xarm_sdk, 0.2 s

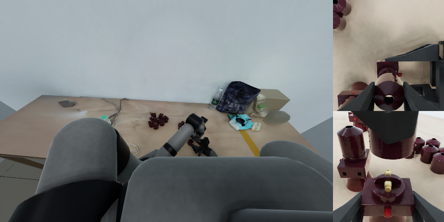R 392 -129 37, 69 70 -18, 71 -70 0, 47. L 399 -126 117, 24 -26 -94, -73 -68 0, 28. Base. Camera 62 60 702, 69 0 -72, 0 -100 0
right.set_servo_cartesian([392.4, -129.3, 37.3, -179.4, -79.8, 44.9])
right.set_gripper_position(442)
left.set_servo_cartesian([399.0, -126.3, 116.9, -179.9, -20.8, -47.1])
left.set_gripper_position(269)
base.move(0.0, 0.0, 0.0)

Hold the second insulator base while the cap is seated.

right.set_gripper_position(382)
left.set_servo_cartesian([398.3, -125.2, 114.5, -179.9, -20.6, -47.2])
left.set_gripper_position(211)
